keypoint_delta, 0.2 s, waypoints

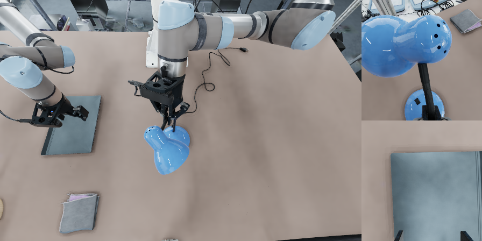R -446 633 289, -10 100 0, -99 -10 -2, 87. L -23 474 218, -7 91 -41, -92 9 37, 13. Camera 704, 4 91 42, 100 -5 0

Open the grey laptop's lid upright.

R467491505535488501525514499 L498504501514499495490502505
